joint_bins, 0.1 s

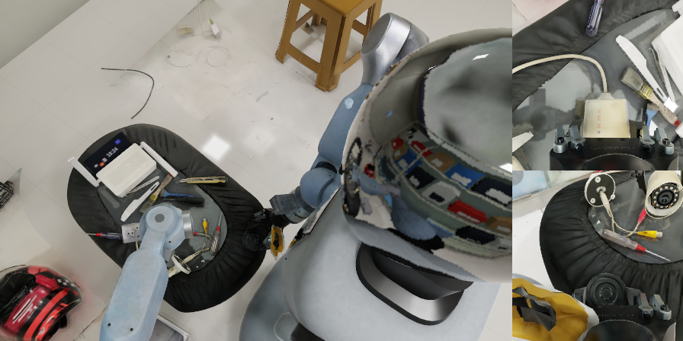R joints -4 37 -92 124 63 -15 36, 247 -34 15, 34 48 -81, 81 -58 0, 57. L joints 9 -51 51 -102 -142 -23 -60, 465 64 33, 36 -17 -92, 65 -66 37, 62. Camera 78 179 1030, 25 -35 -90, -81 -58 0

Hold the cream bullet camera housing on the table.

132 124 129 135 130 124 129 113 126 129 127 125 127 127 125 121
